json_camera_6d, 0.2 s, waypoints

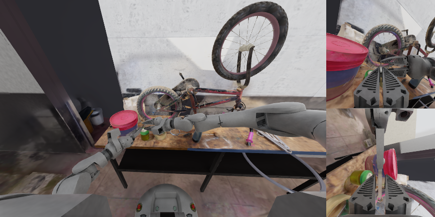R -139 131 693, -81 15 56, -30 -93 -19, 34. L -169 149 659, 45 -33 83, 84 -17 -52, 7. Base. Camera 627, 0 -86 -51
{"right": {"position": [-0.139, 0.131, 0.693], "rotation": [-0.495, 0.325, -0.806, -0.302, -0.934, -0.191], "gripper": 0.034}, "left": {"position": [-0.169, 0.149, 0.659], "rotation": [-0.307, -0.931, -0.198, 0.839, -0.166, -0.518], "gripper": 0.007}, "base": [0.000, 0.000, 0.000]}

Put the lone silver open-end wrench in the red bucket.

{"right": {"position": [-0.137, 0.131, 0.690], "rotation": [-0.495, 0.325, -0.806, -0.302, -0.934, -0.191], "gripper": 0.036}, "left": {"position": [-0.177, 0.146, 0.654], "rotation": [-0.305, -0.930, -0.206, 0.838, -0.160, -0.521], "gripper": 0.000}, "base": [0.000, 0.000, 0.000]}
